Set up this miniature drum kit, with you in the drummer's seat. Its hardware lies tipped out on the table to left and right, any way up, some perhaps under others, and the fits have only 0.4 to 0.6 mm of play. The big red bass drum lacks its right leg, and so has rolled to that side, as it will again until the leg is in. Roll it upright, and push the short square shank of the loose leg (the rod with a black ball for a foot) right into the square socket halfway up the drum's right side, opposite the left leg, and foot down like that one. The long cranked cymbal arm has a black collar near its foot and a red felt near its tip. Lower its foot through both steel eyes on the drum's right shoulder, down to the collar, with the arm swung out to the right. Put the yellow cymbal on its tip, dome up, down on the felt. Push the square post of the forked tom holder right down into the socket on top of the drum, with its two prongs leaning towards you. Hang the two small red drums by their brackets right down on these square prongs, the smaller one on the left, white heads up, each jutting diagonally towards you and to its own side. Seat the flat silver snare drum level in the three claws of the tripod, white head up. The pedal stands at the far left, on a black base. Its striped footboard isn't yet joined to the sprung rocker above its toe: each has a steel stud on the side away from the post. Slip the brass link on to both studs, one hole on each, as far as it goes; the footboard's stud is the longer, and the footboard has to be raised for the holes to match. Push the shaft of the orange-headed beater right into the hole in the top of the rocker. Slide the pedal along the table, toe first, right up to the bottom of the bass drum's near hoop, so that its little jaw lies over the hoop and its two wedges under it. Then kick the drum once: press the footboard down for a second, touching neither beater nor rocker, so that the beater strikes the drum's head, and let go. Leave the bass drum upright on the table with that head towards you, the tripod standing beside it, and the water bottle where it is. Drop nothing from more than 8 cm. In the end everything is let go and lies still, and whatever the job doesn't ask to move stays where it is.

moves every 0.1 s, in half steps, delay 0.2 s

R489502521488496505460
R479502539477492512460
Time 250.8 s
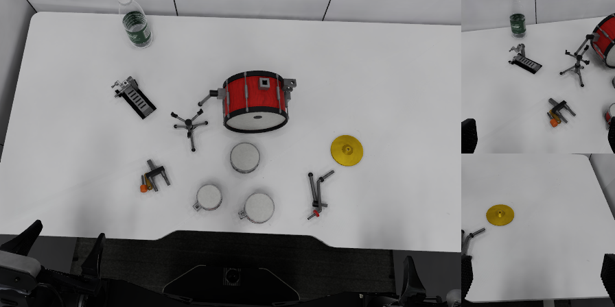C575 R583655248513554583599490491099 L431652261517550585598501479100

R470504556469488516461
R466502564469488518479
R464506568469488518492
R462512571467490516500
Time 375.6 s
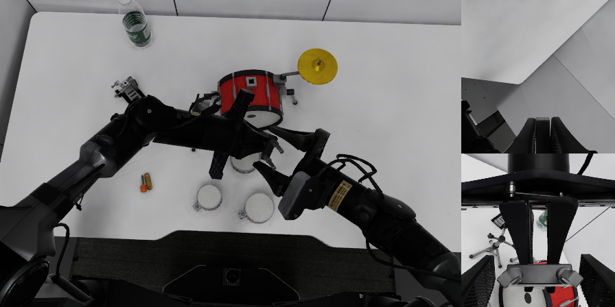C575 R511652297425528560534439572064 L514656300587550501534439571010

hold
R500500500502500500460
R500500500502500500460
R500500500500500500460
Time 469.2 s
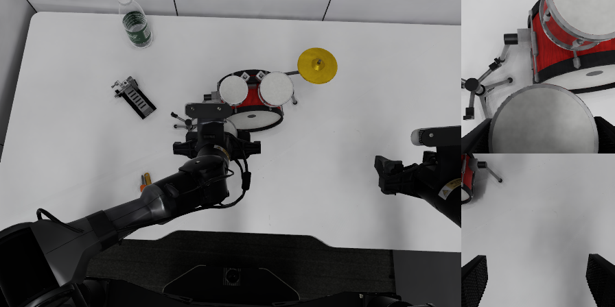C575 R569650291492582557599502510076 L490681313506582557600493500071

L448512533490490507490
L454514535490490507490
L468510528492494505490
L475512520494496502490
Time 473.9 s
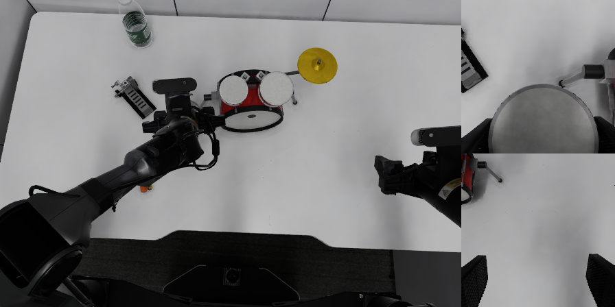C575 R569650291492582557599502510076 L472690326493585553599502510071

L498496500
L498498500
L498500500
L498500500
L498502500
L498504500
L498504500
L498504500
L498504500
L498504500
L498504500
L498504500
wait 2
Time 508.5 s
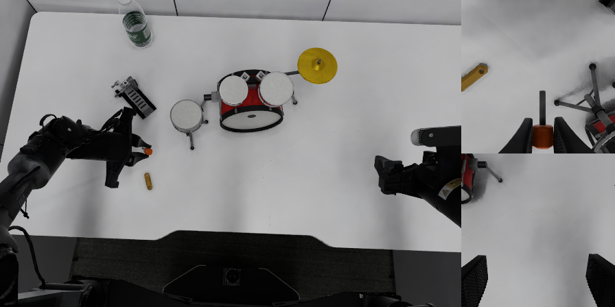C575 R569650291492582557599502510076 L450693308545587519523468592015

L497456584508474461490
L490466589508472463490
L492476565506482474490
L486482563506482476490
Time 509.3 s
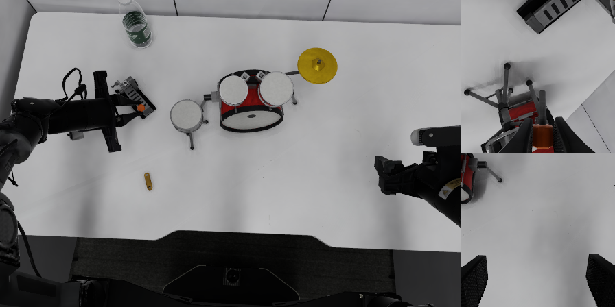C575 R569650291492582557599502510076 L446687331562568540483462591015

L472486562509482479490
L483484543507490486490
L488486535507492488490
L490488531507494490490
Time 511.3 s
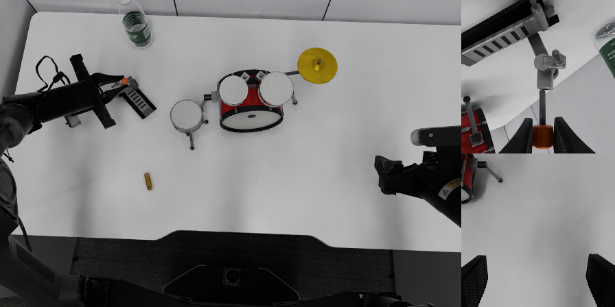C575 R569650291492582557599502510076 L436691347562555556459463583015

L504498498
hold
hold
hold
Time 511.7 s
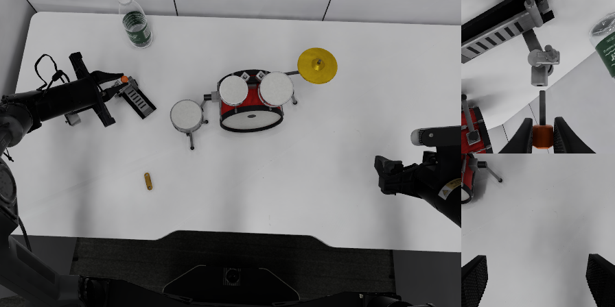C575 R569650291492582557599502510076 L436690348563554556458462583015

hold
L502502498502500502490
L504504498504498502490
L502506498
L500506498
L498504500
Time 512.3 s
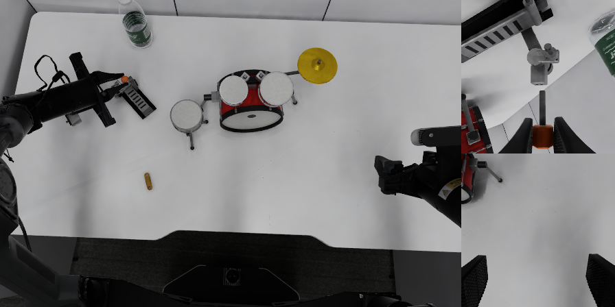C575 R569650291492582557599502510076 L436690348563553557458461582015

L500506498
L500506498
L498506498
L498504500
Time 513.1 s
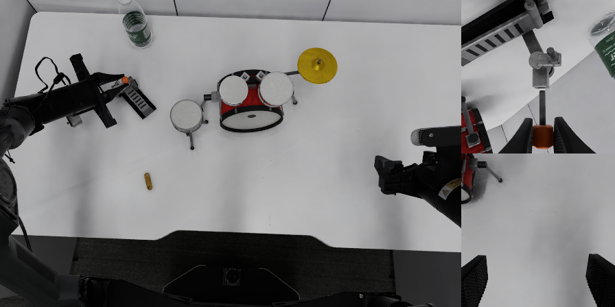C575 R569650291492582557599502510076 L436690348562553558458460582015

hold
L502500498500498500490
hold
L500500500
L498500504
L498502504
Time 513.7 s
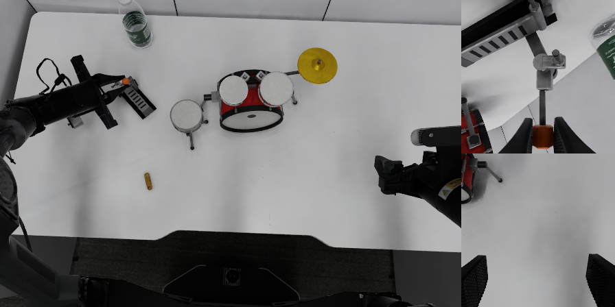C575 R569650291492582557599502510076 L436691347562554558457461582015

L496504504
L496504504
L496504504
L496504504
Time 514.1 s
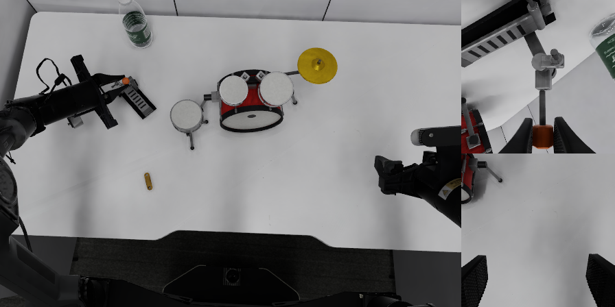C575 R569650291492582557599502510076 L436691347562553558458460581015

L498504504
L496504504
L496504504
L498504504
L498502502
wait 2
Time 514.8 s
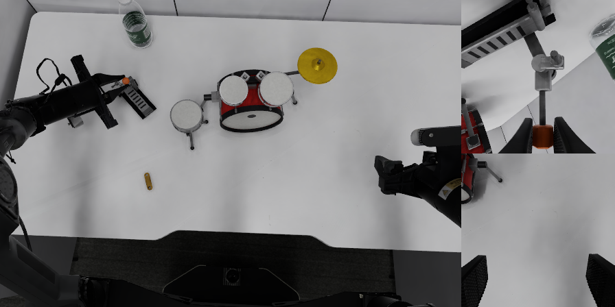C575 R569650291492582557599502510076 L436691347562553558457460581015

hold
L500502500
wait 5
L498500500
hold
L498500500
L496498500
L498498502
L500500504
L502500502
L504502498
L502498496
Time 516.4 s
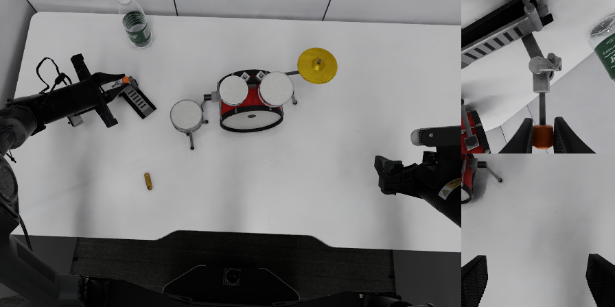C575 R569650291492582557599502510076 L436692348562553558457460581015

L499498492
L498496494
L498496496
L500494498
L502496498
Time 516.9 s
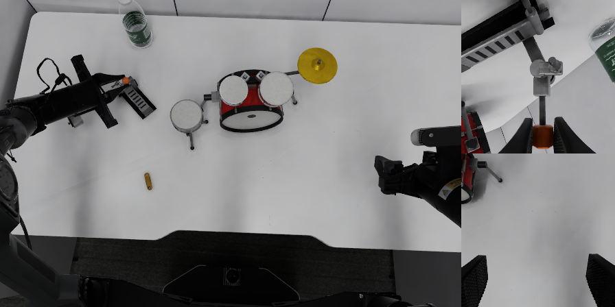C575 R569650291492582557599502510076 L436692348561553558457460581015

L502496498
L502494498
L502496498
L502494498
L502496498
L502496498
L502496498
L500496498
L500496498
L502496498
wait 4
L500504500502500500490
L498508502
L496512504
L496518504502498498490
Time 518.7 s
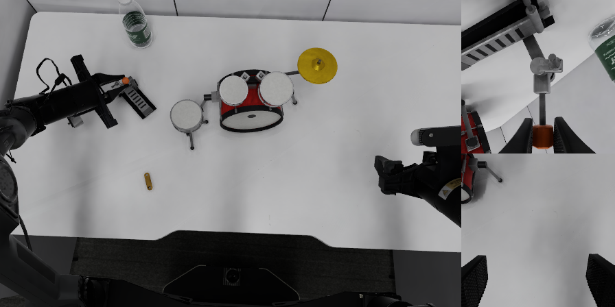C575 R569650291492582557599502510076 L436692348561553558458460581015

L496518506
L496516504
L496514504
L498514504
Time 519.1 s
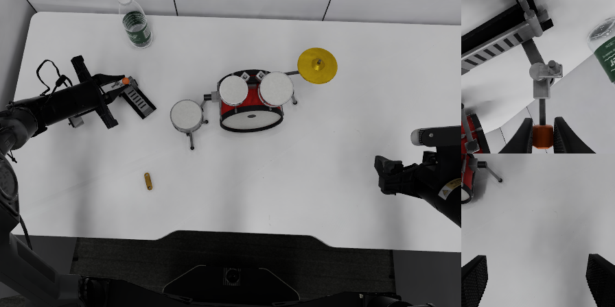C575 R569650291492582557599502510076 L435693348561553559457459581015

L498514504
L498514504
L498514504
L498514504
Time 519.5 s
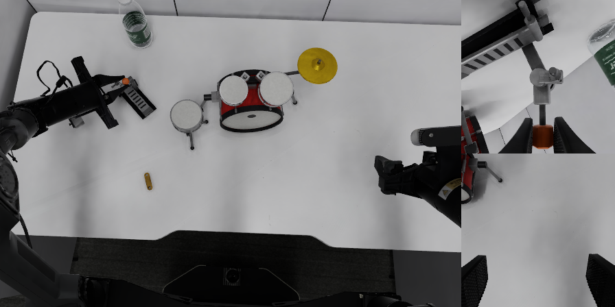C575 R569650291492582557599502510076 L435694348561552559457459580015

L498512504
L498512504
L498512504
L498512504
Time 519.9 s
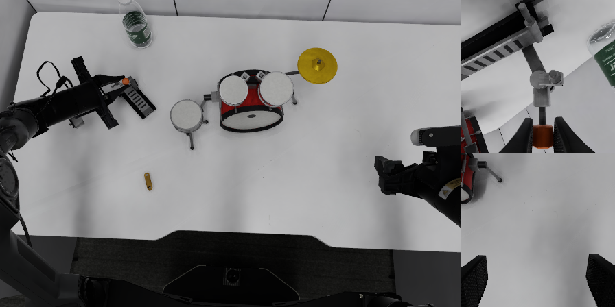C575 R569650291492582557599502510076 L435694348561552559457459580015

L498512504
L498510504
L500500500500500500490
L500500500
hold
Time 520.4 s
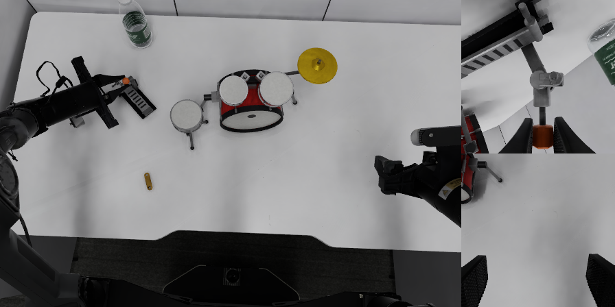C575 R569650291492582557599503510076 L435694349562551559457459580015

hold
L498502500500500500514
L498502500500500500513
L500500500500500500509
L500496500
L500494500
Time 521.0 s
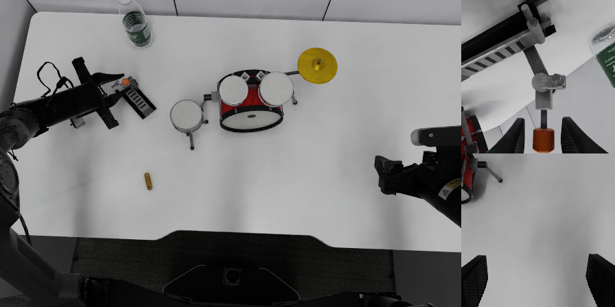C575 R569650291492582557599503510076 L435695349562551559457460581026

L500496500
L483482481502500502500
L463468462502498504500
L465470462
L471470450502502506500
L474468436503502508500
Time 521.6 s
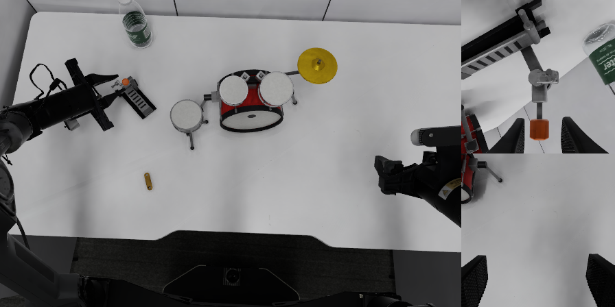C575 R569650291492582557599503510076 L431692346560552561456458579026

L474468432503504510500
L475468425503504514518
L477472419505504518518
L481474417505504518509
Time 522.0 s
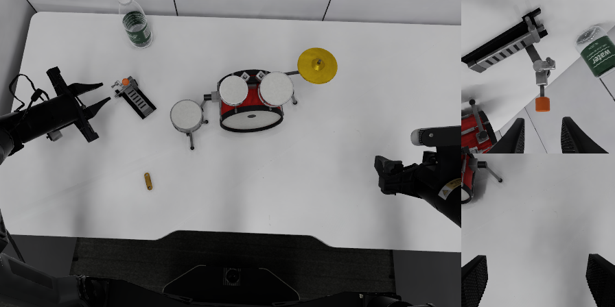C575 R569650291492582557599503510076 L426686338557554563457454578031

L490480439507510520500
L497484458507516522500
L515498487507528522500
L528508506505534522500
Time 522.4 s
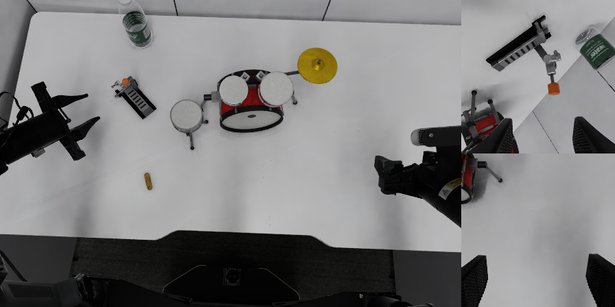C575 R569650291492582557599503510076 L422682327552557564464447577045

L538518504506540524500
L548526491504544524500
L546534473502544526500
L544536463500544528500
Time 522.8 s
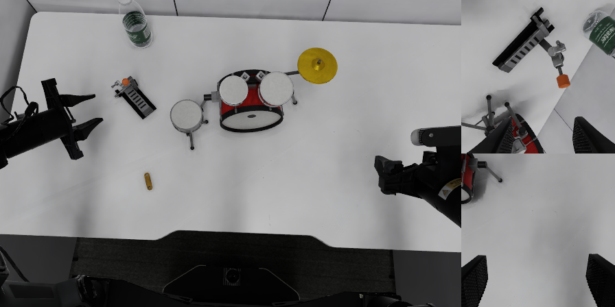C575 R569650291492582557599503510076 L426683327555561557484441579045

L539536459500544528500
L535536456500544528500
L531536452502544528500
L529534450502544528500
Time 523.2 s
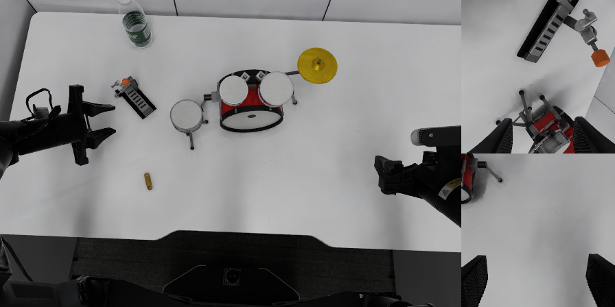C575 R569650291492582557599503510076 L433687322558569544512440579045

L527534450502544526500
L525530450504544526500
L521530451504544526500
L517528451506546526500
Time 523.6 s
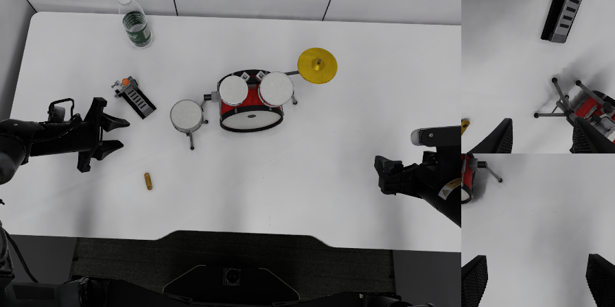C575 R569650291492582557599503510076 L438692315557576530539442572045

L513528451506546526500
L511526451506546524500
L509526453506546524500
L507524455506546524500
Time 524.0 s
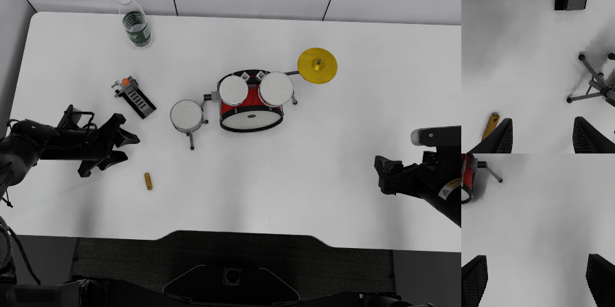C575 R569650291492582557599503510076 L441696308553582519562447557045

L505524456506546524500
L503522458508546524500
L501522458507546522500
L497520460507546522500
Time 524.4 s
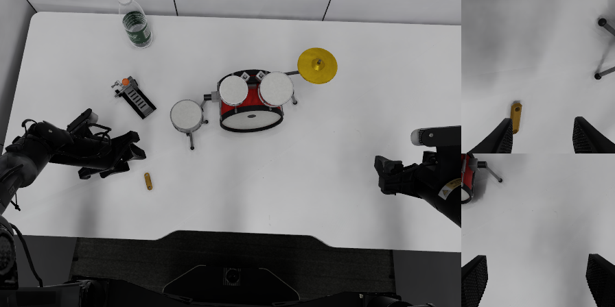C575 R569650291492582557599503510076 L443700302547588509580453537045

L496518462507546520500
L496518464507548520500
L494518466507548520500
L492516466507548520500
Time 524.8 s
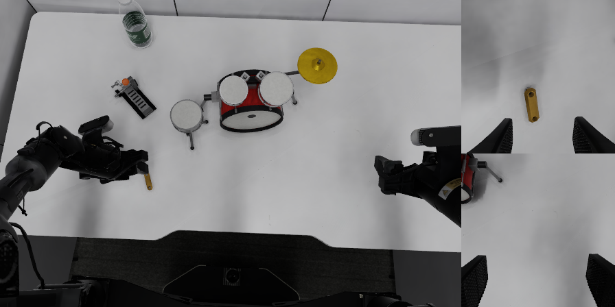C575 R569650291492582557599503510076 L444702296539592501591461513045

L490516469507548520500
L490514471509548519500
L490514473509548519500
L488512475509548517500
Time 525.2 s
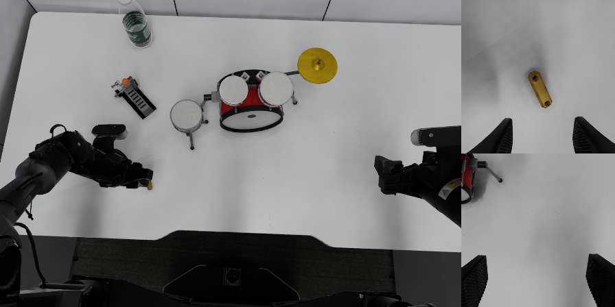C575 R569650291492582557599503510076 L443704291530595495594469487045

L487512479507548518500
L487510479507548518500
L487510481507548518500
L487508483509548517500
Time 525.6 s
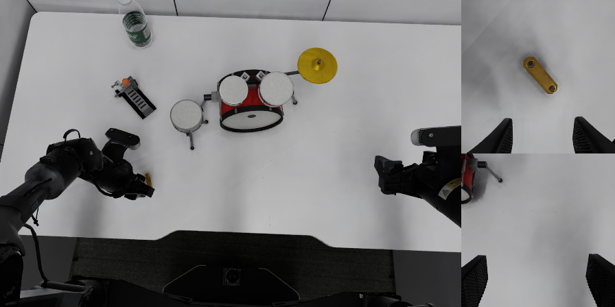C575 R569650291492582557599503510076 L443706287520598492590478461045

L487508485509548515500
L485506487509550515500
L487506489507550516500
L487506489507550516500
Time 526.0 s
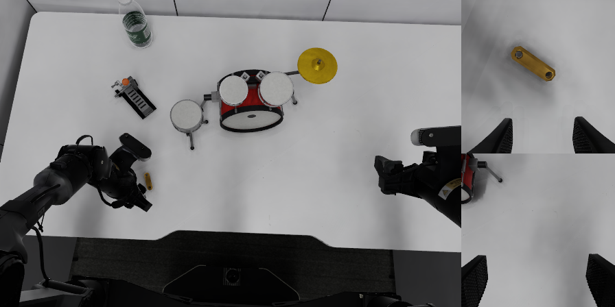C575 R569650291492582557599503510076 L441707285510599492578487438045

L487506491507548516500
L488504493509548515500
L488502495509550515500
L490502497507550514500
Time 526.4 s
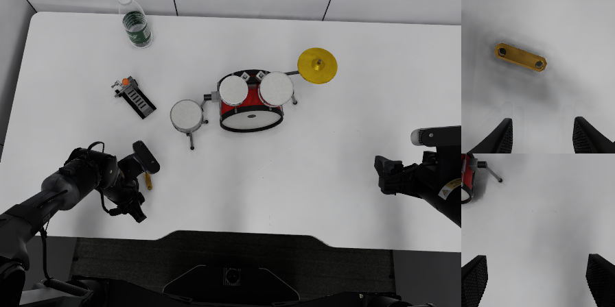C575 R569650291492582557599503510076 L440708283501600494559494419045

L490502499507550514500
L492502499507550514500
L492500501509550515500
L494500500509550515500
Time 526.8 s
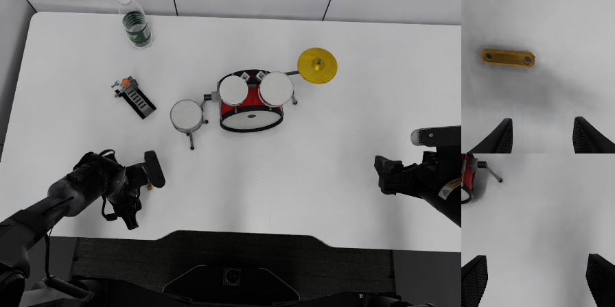C575 R569650291492582557599503510076 L439708283493600498535501406045

L494498502507550514500
L496498504507550514500
L496498504507550514500
L498498504507550514500
